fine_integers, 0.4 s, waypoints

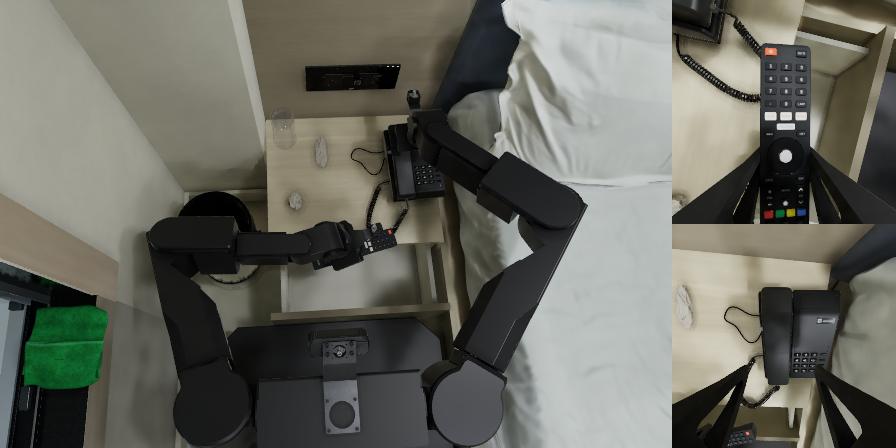R 573 -221 513, 19 1 -98, 8 -100 1, 76. L 340 -67 435, 11 -39 -91, -97 -25 0, 46. Camera 50 38 1548, 31 -6 -95, -6 -100 4
57297,-22095,51336,31221,1204,3071,7610,34048,-6677,43459,22512,-17443,4852,4639

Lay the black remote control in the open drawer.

57297,-22080,51341,31235,1228,3076,7642,30608,-7256,43305,20850,-19128,4394,3000
